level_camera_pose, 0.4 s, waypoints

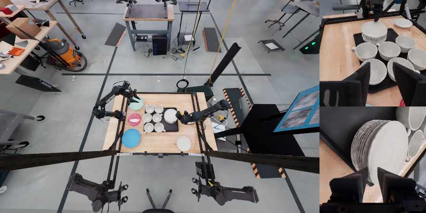R 194 956 294, -53 78 33, -67 -63 39, 17. L -218 814 432, 84 47 -28, -30 -2 -95, 32. Camera 1055, 0 91 41, 100 0 0
R548739324447578533433437539017 L446704358584547472470498405032

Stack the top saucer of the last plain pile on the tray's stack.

R552732322454584528427446542030
